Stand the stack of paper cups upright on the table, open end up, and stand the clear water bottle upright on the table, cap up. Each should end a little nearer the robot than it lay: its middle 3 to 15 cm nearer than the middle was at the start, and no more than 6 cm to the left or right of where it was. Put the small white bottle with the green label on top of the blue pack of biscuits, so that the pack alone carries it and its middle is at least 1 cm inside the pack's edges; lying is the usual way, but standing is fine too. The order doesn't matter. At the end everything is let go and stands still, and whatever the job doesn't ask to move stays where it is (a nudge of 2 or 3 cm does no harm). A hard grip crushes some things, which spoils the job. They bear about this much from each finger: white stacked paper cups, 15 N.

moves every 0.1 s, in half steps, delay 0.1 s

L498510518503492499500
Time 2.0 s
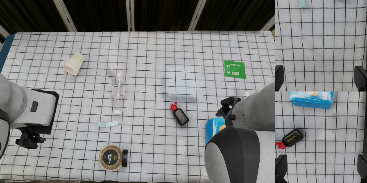C570 R557637271498600500493500400085e550554152 L434639278498600499491499400085e424554161

L496520537505484496500
L494536562508472495500
L491552579507464493500
L491556579505464492500
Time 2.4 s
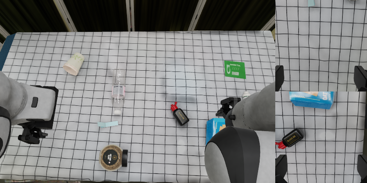C570 R557637271498600500493500400085e550554152 L433640283499600504498504400085e425553163

L491560582505462489500
L493558587505460489500
L492552585506462490500
L492552589506462490500
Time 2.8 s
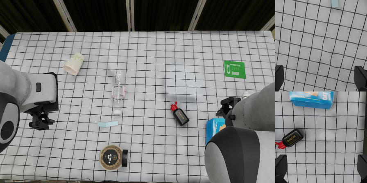C570 R557637271498600500493500400085e550554152 L432647294502600509515508401085e426549174

L492554592506460490500
L494552588506462490500
L493554590506462490500
L494558593506460490500
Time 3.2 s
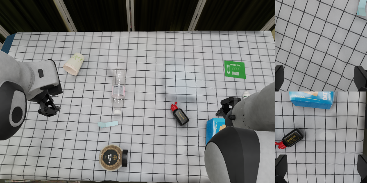C570 R557637271498600500493500400085e550554152 L430653305504599514533512406085e427547186

L494554588506462490500
L495556591506462490500
L495558596506462490500
L493556590506464490500
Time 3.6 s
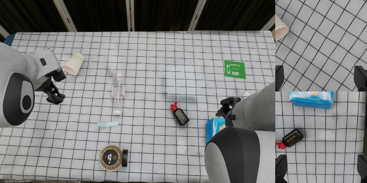C570 R557637271498600500493500400085e550554152 L429659317505598520549515414085e427546199

L494558593506462490500
L493560595508460491500
L495558591508462491500
L494560593508462491500
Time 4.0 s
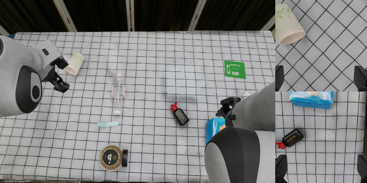C570 R557637271498600500493500400085e550554152 L428666328505597526564517425085e427547212

L493562595509462489500
L492558592508462491500
L492556585506466490500
L493550576505470492500
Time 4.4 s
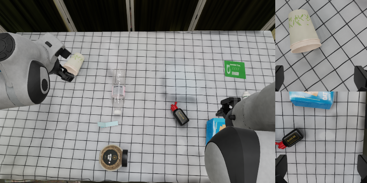C570 R557637271498600500493500400085e550554152 L427672339504595531577517438085e427550224

L492544566506476494500
L492536554505480496500
L493532545505482496500
L496526537504486498500
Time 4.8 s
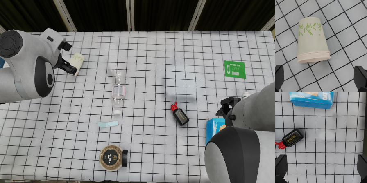C570 R557637271498600500493500400085e550554152 L426677347503594534584516447085e427554233

L498524534504488498500
L499522528503490499500
L499522528503490499500
L497522527503490499500
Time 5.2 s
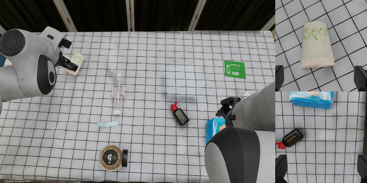C570 R557637271498600500493500400085e550554152 L426678351503593535586516452085e427556236

L499522525501490498500
L498522522501492498500
L498518518500494500500
L498516515
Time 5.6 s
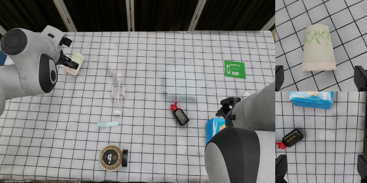C570 R557637271498600500493500400085e550554152 L426679353503593536588515455085e427557238

L497514512
L498514511
L499514509
L500514507
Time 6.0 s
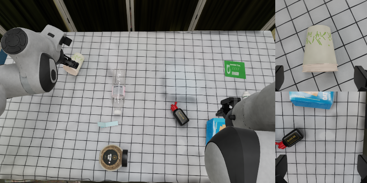C570 R557637271498600500493500400085e550554152 L426680353502593536588515456085e427557239

L500510507
L500506504
hold
hold
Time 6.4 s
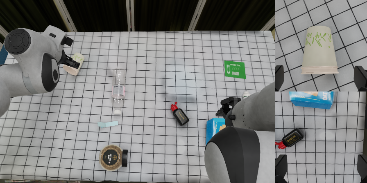C570 R557637271498600500493500400085e550554152 L426682354502593536589515456085e427558241

L498496499
L499496497
L499496497
L500496496
L500496496
L500496496
L500496496
L500496496
L500496496
L500498496
L500498496
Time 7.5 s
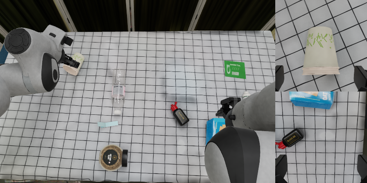C570 R557637271498600500493500400085e550554152 L426681355502593536589515456085e427558241

L500500496
L500500496
L500502496
L500502496
L500500496
hold
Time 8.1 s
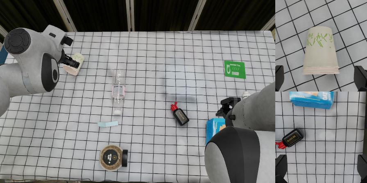C570 R557637271498600500493500400085e550554152 L426681354502593536589515456085e427558240

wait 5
L502522508
L501544517
L502572527500498500500
L502592539
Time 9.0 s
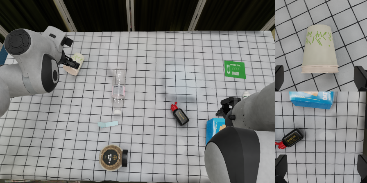C570 R557637271498600500493500400085e550554152 L425683354502593535589515456085e427559241

L504590547
L506584551
L506572551506496499500
L504562550506496499500
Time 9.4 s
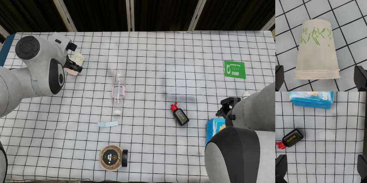C570 R557637271498600500493500400085e550554152 L425694355501594534589515457085e428564248

L505548545
L505542541
L504536538
L505534534
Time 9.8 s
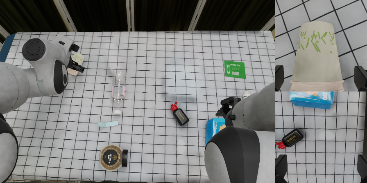C570 R557637271498600500493500400085e550554152 L426699358501594535589515457085e428568253

L504530531
L504530531
L504530531
L504528531
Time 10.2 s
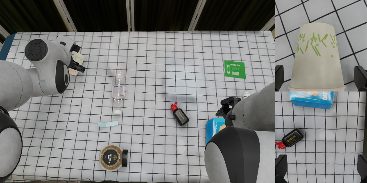C570 R557637271498600500493500400085e550554152 L426702359500594535589515457085e428570255

L505528529
L505524526
L503520525
L504516524
